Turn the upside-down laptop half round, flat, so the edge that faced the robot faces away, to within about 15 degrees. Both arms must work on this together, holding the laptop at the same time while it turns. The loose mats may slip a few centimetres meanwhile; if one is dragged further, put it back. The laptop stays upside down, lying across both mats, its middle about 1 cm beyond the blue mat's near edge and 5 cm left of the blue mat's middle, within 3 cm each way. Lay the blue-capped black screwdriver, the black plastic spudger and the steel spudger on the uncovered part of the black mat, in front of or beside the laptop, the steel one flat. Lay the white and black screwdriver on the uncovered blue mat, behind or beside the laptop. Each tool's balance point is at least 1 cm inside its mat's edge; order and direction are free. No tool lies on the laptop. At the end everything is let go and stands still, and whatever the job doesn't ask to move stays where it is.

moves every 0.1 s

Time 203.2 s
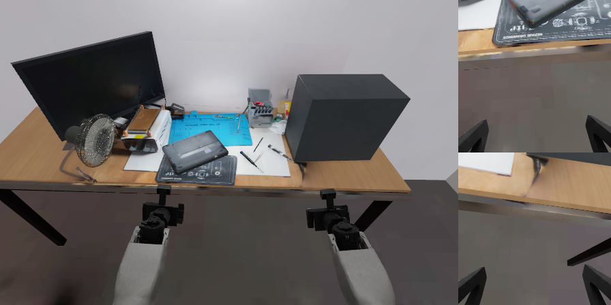C545 R589684359510561578598483502089e581653207 L447684362493562578599512499089e453654211 E500544

R499499494497500501500 L500500497499500500500 B500500501
R499499487493500502500 L502500495497501499500
R498495477488499504500 L502498490495501499500
R498495468483499506500 L502497487494501498500
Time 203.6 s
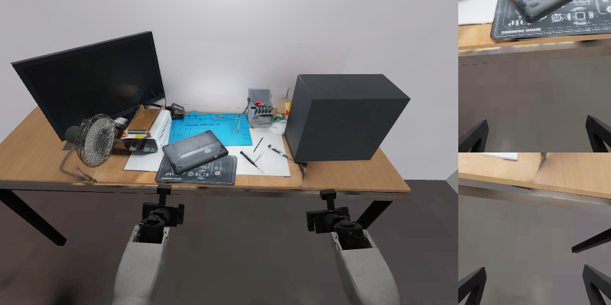C545 R587683353506572570599487505089e583653207 L447684360494565575599511498089e453654210 E500544

R503499460484499506500 L501497485494501498500
R502493479489499503500 L500498488495501499500
R504493471484498503500e650445519 L500497488495501499500
R504494462478496503500e657433528 L501496487494502498500
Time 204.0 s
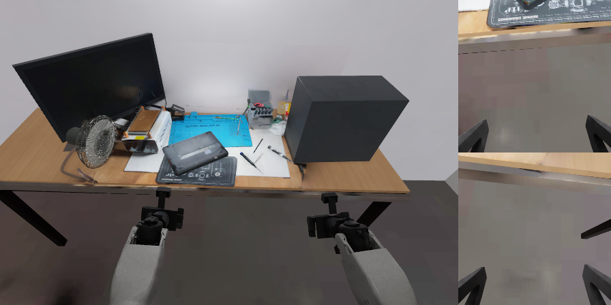C545 R585684349500577563600494507089e599650208 L448686356495571570600509498089e453654209 E500544

R503494453473495504500e659420536 L500496484493502498500
R499497455473488501500e651406544 L498496484493501499500
R496501457474482499500e640393551 L499496484493501499500
R495507462476476496500e631391559 L501494483493501498500
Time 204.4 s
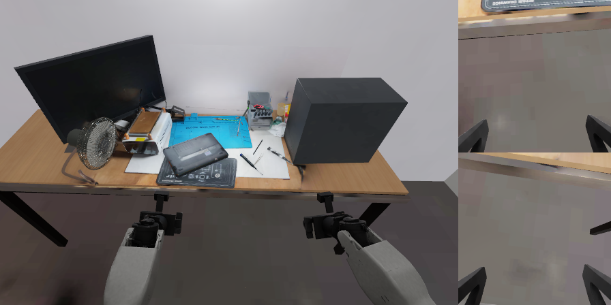C545 R577683345493581558599498515089e615643211 L445688350499577564600505496089e445654207 E500544

R496514468479471493500e620397566 L498493482492501499500e397464503
R498522474481468491500e608403570 L495495479490502500500e386462509
R499524478484465490500e594407573 L492495475488502500500e386458513
R503522485487463489500e580411573 L493495471486502500500e392455515
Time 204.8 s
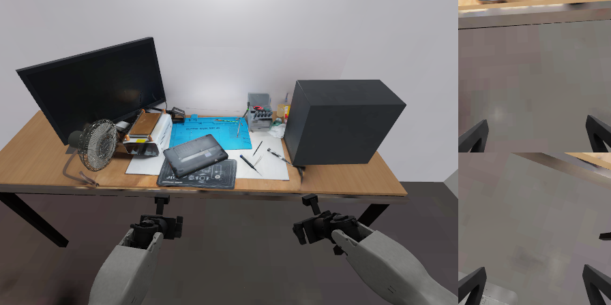C546 R573689343483586548592497538089e638635224 L452692346500580560600503496089e434652206 E500544

R506518493490463489500e566416573 L493495468485502499500e399453517
R505516498492462489500e552422571 L492496466484502500500e408452516
R503515501493460489500e541428570 L491496464484502500500e417453516
R501514505495458489500e531433570 L495498464486502500500e432458512
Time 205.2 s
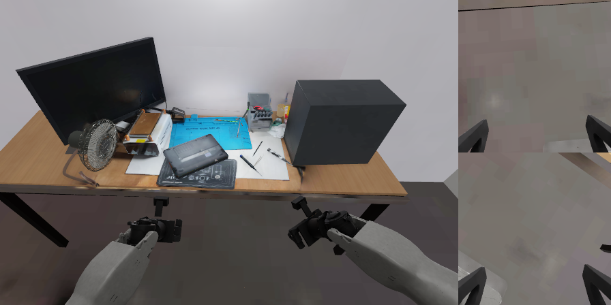C546 R568692342476589540581496558089e647624236 L452691339503586551600500494089e415644209 E500544

R498512508496457489500e523438570 L498499466488503501500e446464508
R496510511496455489500e515442569 L504501470492503501500e460472504
R493509513497454489500e508446569 L508502477496503501500e474480501
R490508515498453489500e501451569 L510502484
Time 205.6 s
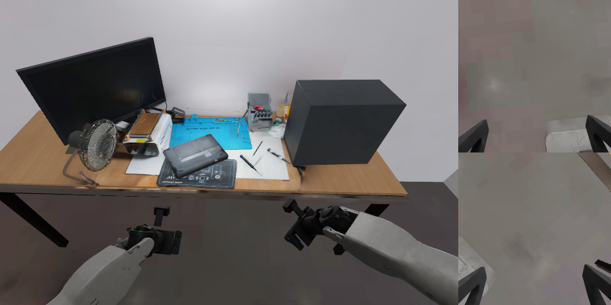C546 R563694343471590532565494576089e649617247 L454692329503590543600501491089e401635211 E500544

R488507517498452489500e495455568 L514502486500502500500
R486505519498451489500e489459567 L518503483e487488502
R484504520499451490500e483463566 L518507480499502499500e484486504
R480503521499451490500e478468564 L513505482498503500500
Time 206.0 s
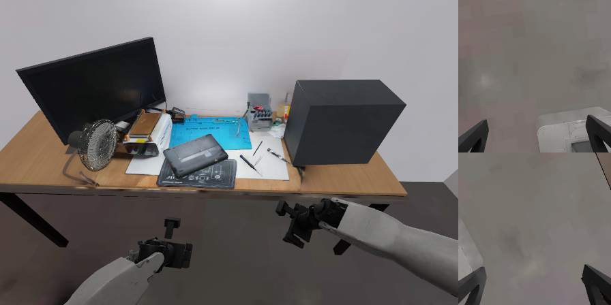C546 R559697345467592522539492592089e648610259 L462695321506591541599499488089e398633210 E500544

R477501521500453491500e473473561 L504498492
R476500522500455491500e470477557 L513501488501502500500e492492503
R476499522500458492500e467481552 L517503484e490490505
R475496523501463493500e466487545 L515506481498503500500
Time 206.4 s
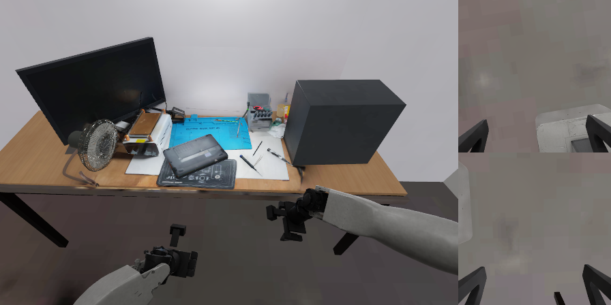C546 R553701348468595505493492599089e641605273 L467697316506591541599500486089e396631211 E500544

R474494522502470496500e467492536 L509500489
R472494518502477498500 L513501488500501500500
R476497513501480498500 L516503484500502499500e497496501
R479501509500480498500 L518507480e496495502
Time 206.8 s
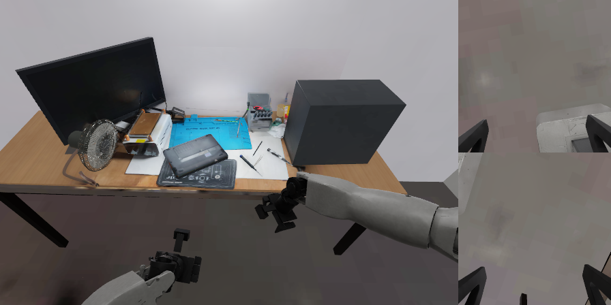C546 R545700353471596496460492591089e630603284 L472698311506591541599501484089e396631210 E500544

R479501511500480498500e471506515 L517505481499503499500
R478499510500480498500e470508513 L511501489
R475499510500480499500 L512501488500502501500
R477503506499479498500 L515504483
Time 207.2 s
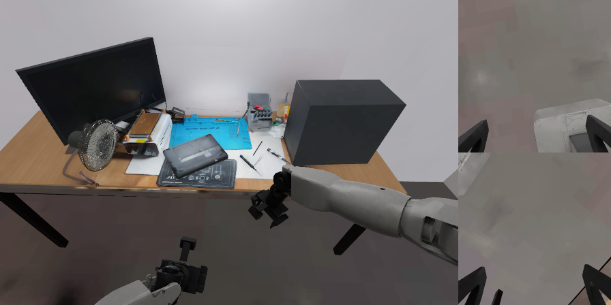C546 R538702356476596488436494576089e619605290 L476699307506591541598502482089e396631209 E500544

R478502508500480498500 L518505481
R477498511501480498500e466506510 L518505481499502499500
R477497512501480498500e465508509 L518505481e503501498
R476501508500481499500 L517504483499502499500e503501498
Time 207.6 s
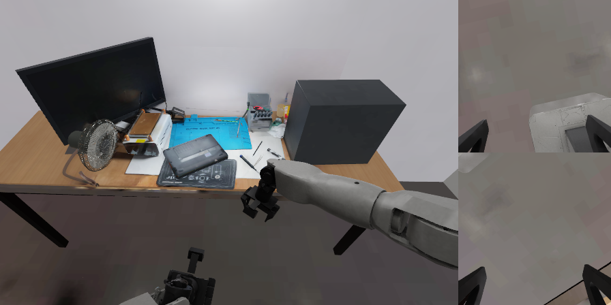C546 R531702361483597484417495556089e607607294 L482702299507592539598501480089e398632208 E500544

R480504503499482498500 L514503485
R485501503499487498500 L510500492
R487497506500490499500e479505502 L509501492500501500500
R489496507500490499500e481505501 L509502490
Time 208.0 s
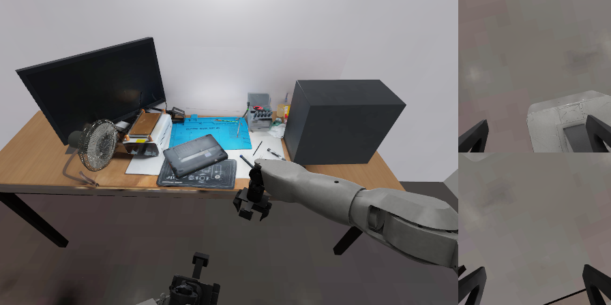C546 R526703362489597480408498539089e598608296 L485702297507592539598502479089e399633207 E500544

R490500504500491499500 L510502489499502499500
R491503500500492499500 L509502491
R491500500500493499500 L507501493
R492498502500493499500 L507501493
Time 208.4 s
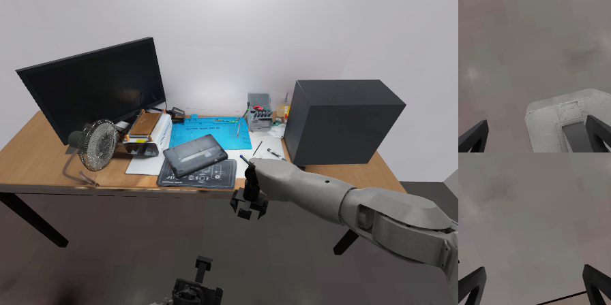C546 R524705362493597479405499530089e593609297 L487703294508592539597501478089e400634206 E500544

R492498504500493499500 L508502491
R493498504500494500500e486503500 L507501492
R494497503500497500500e491503499 L505500495
R496498500 L503500497
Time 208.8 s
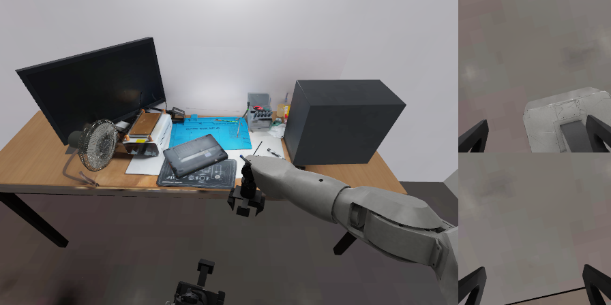C546 R522704364494598479403499524089e589609297 L488704293508592539597501478089e401634205 E500544

R499500498 L503499497
L503499497
L503499498
L502499499
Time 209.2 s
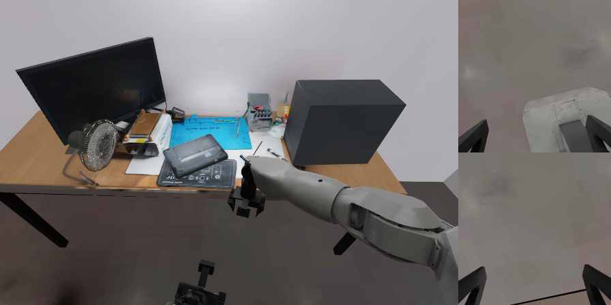C546 R522704363494598479403500524089e589609297 L489704292508592539597501477089e401634205 E500544

hold
hold
hold
B505502500
B509504500
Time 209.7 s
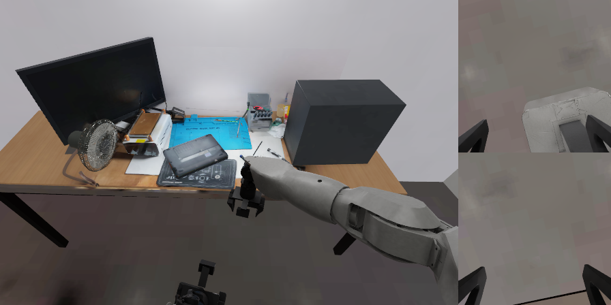C546 R522704363495598479403500524089e588610298 L489704292508592539597501477089e401635206 E500544

B514505500
B517507500
B518508499
B519508499
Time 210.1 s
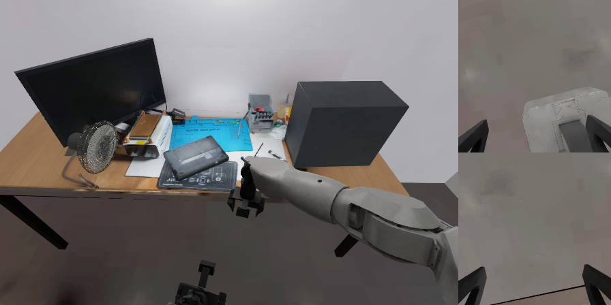C545 R518702365494598479403500525089e584607298 L485702294509592538597501476089e395632208 E500544

B519508499
B519508500
B519508500
B519508500
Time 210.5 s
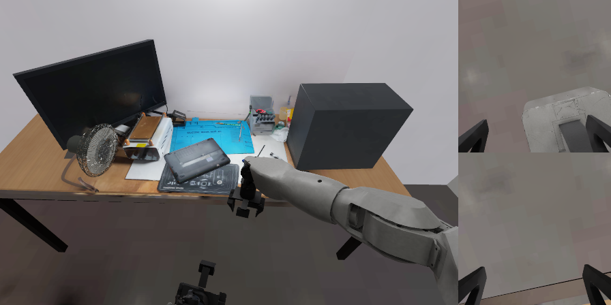C545 R516705366494598479404500527089e580610298 L481704296510592538597501474089e390635212 E500544

B519508500
B518508499
B518508499
B518508500
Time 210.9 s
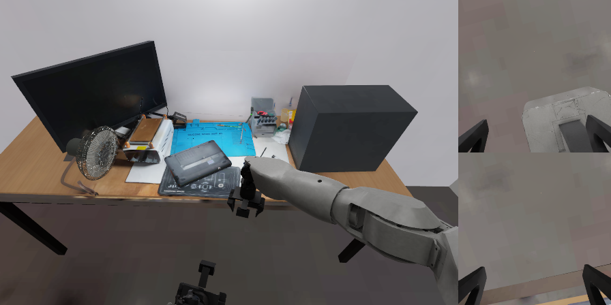C545 R517703368494598479404500527089e581609300 L482703298510592538597501474089e391634214 E500544

B519508500
B519508499
B519508499
B519508499
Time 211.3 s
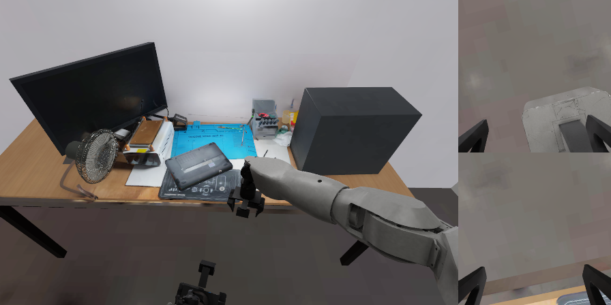C545 R518701367494598479403500525089e584606300 L485701296509592538597501476089e395631210 E500544

B518508500
B518508500
B518508499
B519508499
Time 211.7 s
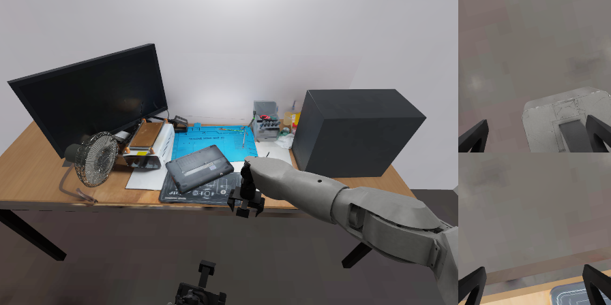C545 R520703366494598479403500526089e585608299 L486702296509592538597501475089e395633211 E500544

B519508499
B519508500
B519508500
B519508499
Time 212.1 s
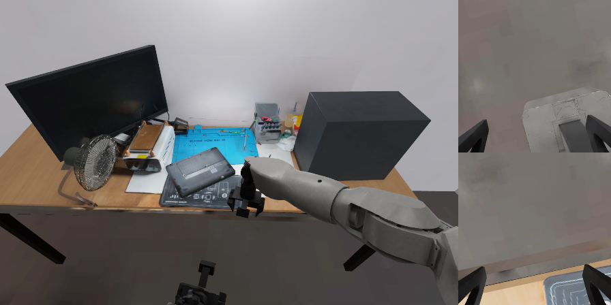C545 R518702366494598479403500525089e584607300 L484702296509592538597501476089e395632209 E500544

B518508499
B518508500
B518508499
B519508499
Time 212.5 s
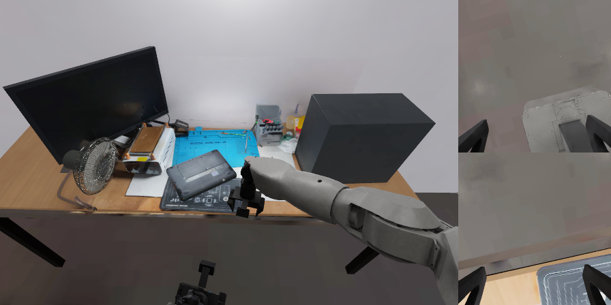C545 R516700365494598479403500525089e582605298 L482700294509592538597501476089e393630209 E500544

B519508500
B519508500
B519508499
B519508499
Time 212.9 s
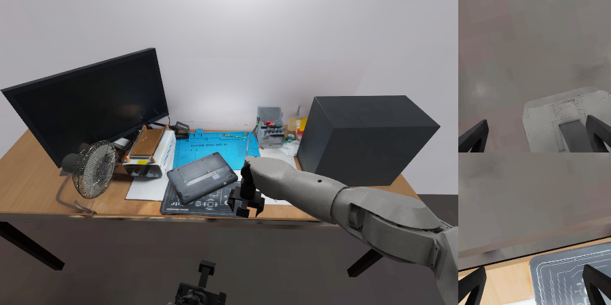C545 R518702366494598479403500525089e584607300 L485702295509592538597501476089e395632209 E500544

B518508499
B518508499
B518508500
B519508500
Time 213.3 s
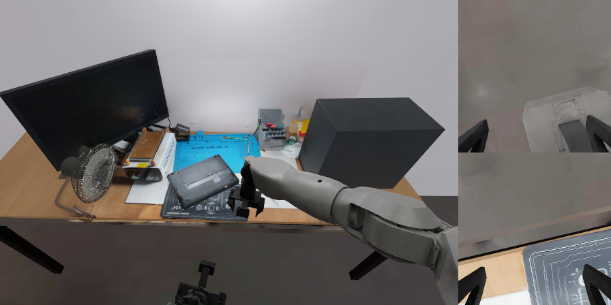C545 R520701366494598479403500525089e586606299 L487700295509592538597501476089e398631209 E500544

B519508499
B519508499
B519508500
B519508500
